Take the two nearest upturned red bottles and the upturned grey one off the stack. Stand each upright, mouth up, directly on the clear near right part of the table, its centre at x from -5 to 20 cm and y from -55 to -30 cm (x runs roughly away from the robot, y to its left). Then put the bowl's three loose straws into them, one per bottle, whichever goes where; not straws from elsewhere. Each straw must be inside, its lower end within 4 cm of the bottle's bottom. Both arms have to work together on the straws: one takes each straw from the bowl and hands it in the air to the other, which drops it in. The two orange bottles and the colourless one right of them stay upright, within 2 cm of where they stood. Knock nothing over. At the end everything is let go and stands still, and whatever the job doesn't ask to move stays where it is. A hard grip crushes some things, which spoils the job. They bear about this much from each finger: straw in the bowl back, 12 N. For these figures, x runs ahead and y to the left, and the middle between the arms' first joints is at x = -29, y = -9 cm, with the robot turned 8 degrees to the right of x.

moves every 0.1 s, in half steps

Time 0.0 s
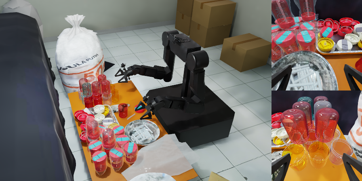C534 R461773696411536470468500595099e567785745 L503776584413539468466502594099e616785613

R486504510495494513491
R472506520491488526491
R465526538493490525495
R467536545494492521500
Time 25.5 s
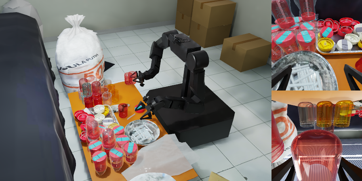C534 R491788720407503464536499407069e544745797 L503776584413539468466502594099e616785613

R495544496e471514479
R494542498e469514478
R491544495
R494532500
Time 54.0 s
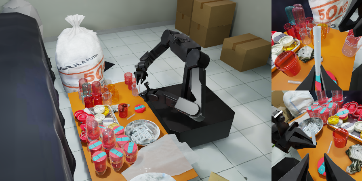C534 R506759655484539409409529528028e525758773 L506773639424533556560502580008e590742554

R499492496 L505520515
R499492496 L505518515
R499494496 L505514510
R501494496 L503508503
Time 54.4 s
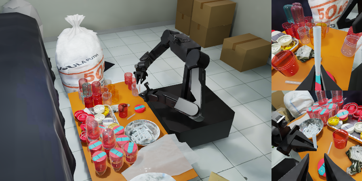C534 R506758654484538409409529528028e525758772 L506774641425534557560500580008e589743554

L503506503
L503504503
L503502503
hold
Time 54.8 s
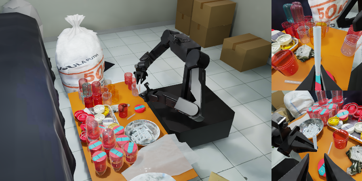C534 R506758654484538409409529528028e525759771 L506775641425534557560500580008e589743555

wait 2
R496508471501500503500
R493516442502498507500
R493516432500496506500
R490520450
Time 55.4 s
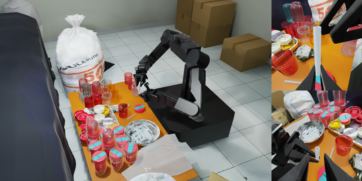C534 R505759645483537408407526527028e522762763 L506775641425534557560500580008e589743555

R487522464
R492518476
R495510483
R496506494
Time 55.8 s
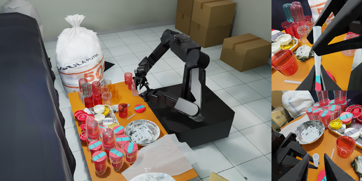C534 R504762641483538409407526528028e521764759 L506775641425534557560500580008e589743555

R498502495
R497502497500498500481
R497502497500498500481
R494502498502500501491
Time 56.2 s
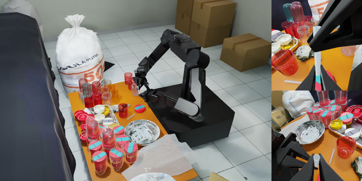C534 R504762640483537409407526527008e521764759 L506775641425534557560500580008e589743555

R496502499
hold
hold
L499500502499500502517
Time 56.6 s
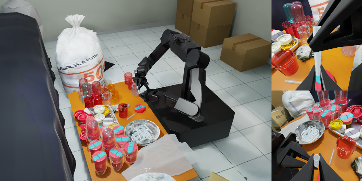C534 R504762640483538409407525527008e521764758 L506775641425534556560500580011e589743555

L499500502499500502517
L499500502500500500510
hold
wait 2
R505500517 L521492482493502491500
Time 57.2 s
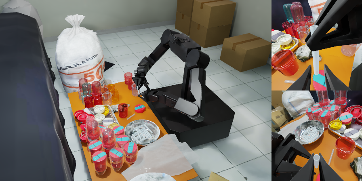C534 R504762640483538409407525527008e521763759 L507776641426536556560500580024e590742554

R507500534 L542484460485504484500
R509502541 L546470448483504488500
R509506546502502501500 L521478429481502489500
R512506545502500501500 L503488425481504487500
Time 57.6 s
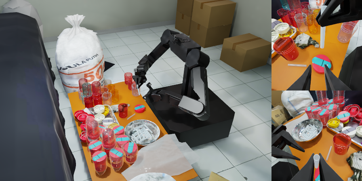C534 R504762646483538409407524528008e522761765 L515775634435551556564499577024e595734549

R512504543503500503500 L491494418479500488500
R507504545 L482504409477498487500
R507504545503500503500 L476512407478500486500
R505506544 L468512404477496487500
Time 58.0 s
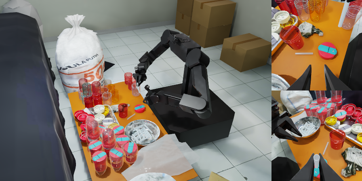C534 R504763654481540410406520529008e524757773 L515777621444565551568501574024e595725545

R504506544503500503500e525486543 L468514399477496487500e506468489
R506506543503500503500e528484542 L477516405478498484500e503474492
R504508544503502503500 L471510403479494486500
R505508544504500506500 L464502400478496490500
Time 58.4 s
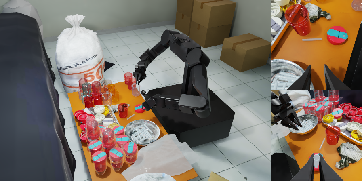C534 R503764661480540411406517529008e527753780 L513783609455578544571501571024e594721544

R503508546505500504500 L468506399477496487500
R506508543503500503500 L471508403478496486500
R504506544503500503500 L475510410480498484500
R505508544505500504500 L475512410480498484500
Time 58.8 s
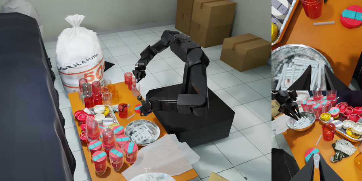C534 R502765669478541412405513530008e529747787 L511786593466588532572502569024e591717543

R504508542 L471512420481498487500
R507508541504500501500 L470510423481498487500
R508508543505500504500 L473512420480500484500
R506506543 L473508422482498485500
